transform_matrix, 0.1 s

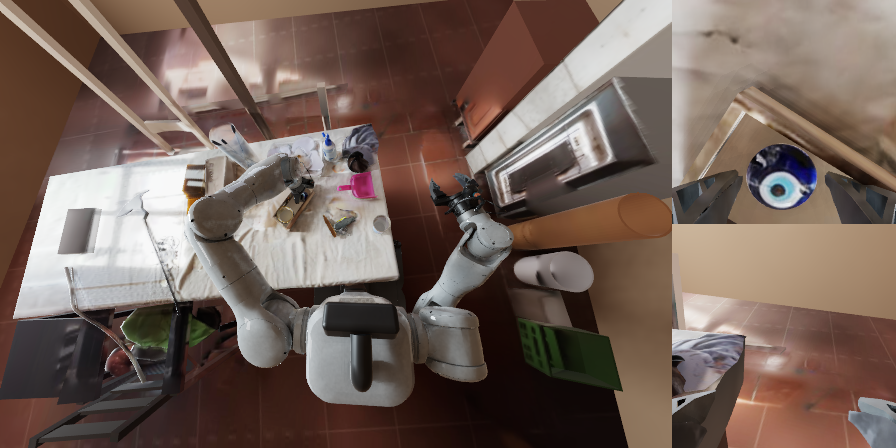R 459 -310 219, 93 24 -29, 26 -97 1, 79. L 483 254 32, 1 0 -100, -100 0 -1, 46. Camera 147 9 870, 22 10 -97, 3 -100 -9
right matrix: 0.278 0.256 0.926 0.459 0.085 -0.967 0.242 -0.310 0.957 0.011 -0.291 0.219; gripper: 0.079
left matrix: 0.000 -1.000 0.006 0.483 -1.000 0.000 -0.003 0.254 0.003 -0.006 -1.000 0.032; gripper: 0.046

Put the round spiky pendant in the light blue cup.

left matrix: 0.002 -1.000 0.005 0.482 -1.000 -0.002 0.001 0.255 -0.001 -0.005 -1.000 0.044; gripper: 0.045
